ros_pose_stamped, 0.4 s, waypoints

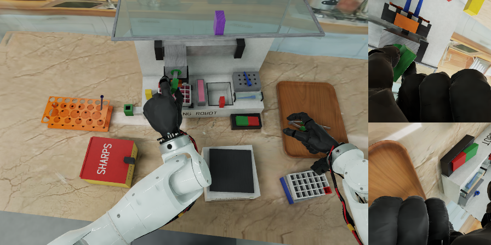R 476 -291 74, 20 90 -38, -80 37 47, 69, tips -53 -97 187, -34 -191 208, -24 -119 108, -11 -113 98, 0 -120 88. L 522 68 212, 92 -26 -29, 36 86 37, 9, tips -31 140 199, -27 152 189, -32 128 106, -16 126 95, -5 130 83. Camera 164 13 777, 41 3 -91, 9 -100 1
right_pose: {position: {x: 0.4762, y: -0.2905, z: 0.0741}, orientation: {x: -0.334, y: 0.762, z: 0.449, w: 0.327}}
right_gripper: {position: 0.0687}
right_thumb: {thumb_x: -0.0531, thumb_y: -0.0973, thumb_z: 0.1875}
right_index: {index_x: -0.0339, index_y: -0.1907, index_z: 0.2078}
right_middle: {middle_x: -0.0241, middle_y: -0.1189, middle_z: 0.1083}
right_ring: {ring_x: -0.0111, ring_y: -0.1132, ring_z: 0.0983}
right_little: {little_x: -0.0001, little_y: -0.1202, little_z: 0.0883}
left_pose: {position: {x: 0.5222, y: 0.0685, z: 0.2123}, orientation: {x: 0.266, y: 0.759, z: 0.036, w: 0.593}}
left_gripper: {position: 0.0093}
left_thumb: {thumb_x: -0.0314, thumb_y: 0.1399, thumb_z: 0.1989}
left_index: {index_x: -0.0266, index_y: 0.1522, index_z: 0.1890}
left_middle: {middle_x: -0.0321, middle_y: 0.1280, middle_z: 0.1056}
left_ring: {ring_x: -0.0157, ring_y: 0.1258, ring_z: 0.0949}
left_little: {little_x: -0.0053, little_y: 0.1301, little_z: 0.0830}

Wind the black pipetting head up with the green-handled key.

right_pose: {position: {x: 0.4762, y: -0.2904, z: 0.0739}, orientation: {x: -0.334, y: 0.761, z: 0.449, w: 0.327}}
right_gripper: {position: 0.0685}
right_thumb: {thumb_x: -0.0533, thumb_y: -0.0971, thumb_z: 0.1875}
right_index: {index_x: -0.0341, index_y: -0.1909, index_z: 0.2077}
right_ring: {ring_x: -0.0111, ring_y: -0.1133, ring_z: 0.0982}
left_pose: {position: {x: 0.5235, y: 0.0667, z: 0.2156}, orientation: {x: 0.366, y: 0.740, z: 0.149, w: 0.544}}
left_gripper: {position: 0.0000}
left_thumb: {thumb_x: -0.0313, thumb_y: 0.1400, thumb_z: 0.1988}
